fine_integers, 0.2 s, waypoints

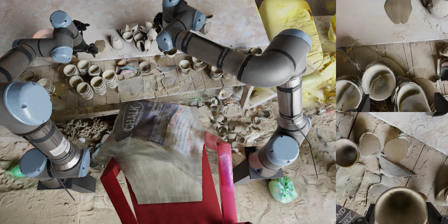R 569 -75 194, 0 0 -100, 53 -85 0, 71. L 567 373 173, 21 0 -98, 0 -100 0, 88. Camera -237 -21 1119, 43 -2 -90, -5 -100 0
56910,-7456,19411,30164,8628,12,7143,56698,37341,17283,-31221,-12,-3307,8759

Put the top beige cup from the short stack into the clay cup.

54357,915,17115,31136,3831,-3,3178,56306,48675,17266,-31316,-9,-2327,8760
